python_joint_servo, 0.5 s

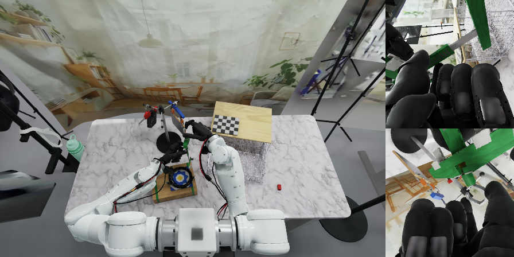R joints -79 -93 75 -115 -50 17 42, 482 45 368, 10 99 -12, -98 11 14, 33, tips -2 -122 194, 17 -154 192, 11 -119 114, 15 -111 103, 21 -115 96. L joints 70 -34 -34 -110 -44 -9 14, 431 47 282, 6 -96 29, 86 -10 -50, 18, tips -24 142 198, -17 157 197, -11 118 119, -7 115 105, 2 117 92. Camera -119 -7 1290, 56 2 -83, -1 -100 -3
right.servo_j([-1.384, -1.629, 1.304, -2.008, -0.879, 0.305, 0.727])
right.gripper.move(0.033)
right.move_thumb(-0.002, -0.122, 0.194)
right.move_index(0.017, -0.154, 0.192)
right.move_middle(0.011, -0.119, 0.114)
right.move_ring(0.015, -0.111, 0.103)
right.move_little(0.021, -0.115, 0.096)
left.servo_j([1.224, -0.585, -0.596, -1.916, -0.769, -0.149, 0.247])
left.gripper.move(0.018)
left.move_thumb(-0.024, 0.142, 0.198)
left.move_index(-0.017, 0.157, 0.197)
left.move_middle(-0.011, 0.118, 0.119)
left.move_ring(-0.007, 0.115, 0.105)
left.move_little(0.002, 0.117, 0.092)

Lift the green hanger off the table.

right.servo_j([-1.387, -1.629, 1.305, -2.010, -0.879, 0.304, 0.726])
right.gripper.move(0.046)
right.move_thumb(-0.006, -0.118, 0.195)
right.move_index(0.014, -0.160, 0.196)
left.servo_j([1.224, -0.585, -0.599, -1.917, -0.768, -0.150, 0.247])
left.gripper.move(0.000)
left.move_index(-0.017, 0.157, 0.198)
